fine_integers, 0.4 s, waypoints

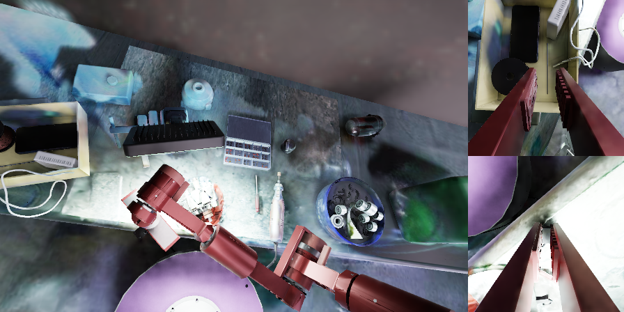R 391 34 12, 0 0 -100, 87 49 0, 7. L 616 390 246, 0 -47 -88, -100 -1 0, 17. Base. Head -20 72. Camera 327 -21 744, 28 -30 -91, -26 -94 22
39133,3377,1208,15907,27050,34,692,61626,39023,24634,19569,-19466,4854,1670,0,0,0,-3496,12491

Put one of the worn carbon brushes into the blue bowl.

38813,3262,2957,15900,27049,-17,319,61628,39028,24656,19571,-19468,4864,1642,-17,9,5,-3480,12477
